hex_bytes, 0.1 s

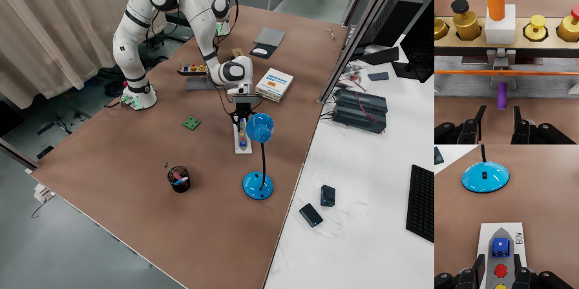R 129 779 659, 0 71 -71, -100 0 0, 39. L -59 743 1247, 3 81 -58, -100 0 -5, 36. Camera 849, -1 81 59, 100 1 0

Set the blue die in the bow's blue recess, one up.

done
